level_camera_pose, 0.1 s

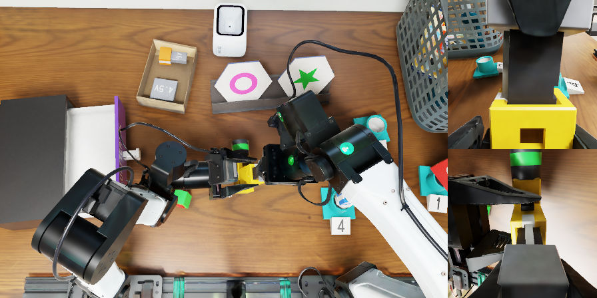R 98 698 200, -37 92 13, 93 36 9, 33. L 71 765 212, 99 12 8, 6 12 -99, 52. Camera 900, 2 94 33, 100 -2 0
R525674300463592513593536509033 L518691303599512508506512401052

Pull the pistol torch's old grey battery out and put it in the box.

R524667301459589519591539512000 L517696302598517509508507401011
